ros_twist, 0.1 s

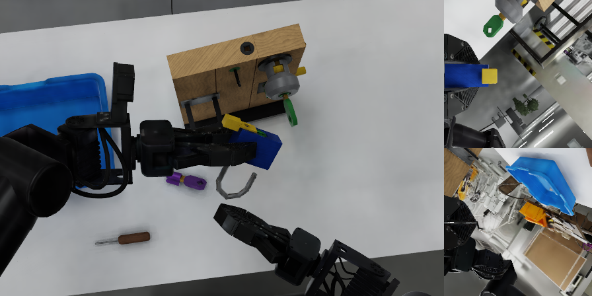R 322 24 276, 59 81 -3, -43 34 83, 0. L 415 -20 353, -5 -98 -17, -67 -10 73, 28. Camera 233 38 1178, 22 -2 -98, -11 -99 0

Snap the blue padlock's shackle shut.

right_twist: {linear: {x: 0.060, y: -0.020, z: 0.047}, angular: {x: 0.02, y: -0.02, z: -0.02}}
right_gripper: {position: 0.000}
left_twist: {linear: {x: -0.004, y: -0.004, z: -0.003}, angular: {x: 0.02, y: -0.02, z: 0.01}}
left_gripper: {position: 0.000}
